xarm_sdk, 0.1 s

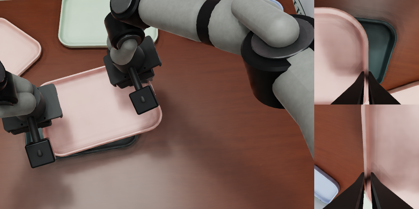R 463 17 81, 11 -32 -94, -20 92 -34, 9. L 382 232 76, 14 3 -99, -23 97 0, 6. Camera 13 32 837, 45 -4 -89, -8 -100 0
right.set_servo_cartesian([462.6, 17.0, 81.2, -160.1, 2.1, -166.9])
right.set_gripper_position(81)
left.set_servo_cartesian([381.6, 231.7, 76.4, -179.8, 8.2, -166.8])
left.set_gripper_position(52)

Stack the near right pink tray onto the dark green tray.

right.set_servo_cartesian([460.7, 36.3, 79.1, -160.6, 2.6, -170.0])
right.set_gripper_position(32)
left.set_servo_cartesian([392.5, 252.6, 79.2, -179.4, 8.6, -169.7])
left.set_gripper_position(1)
